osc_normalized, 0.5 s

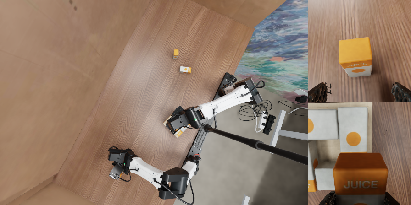R 224 36 155, 7 9 -99, 94 -33 3, 36. L 393 483 92, 3 77 -64, 99 -10 -7, 61. Camera 366 72 964, 3 -6 -100, -90 -44 0

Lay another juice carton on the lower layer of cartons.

[-0.017, 0.037, -0.160, -0.094, 0.056, 0.022, 0.45, -0.016, 0.129, -0.101, 0.016, -0.018, 0.072, -0.35]
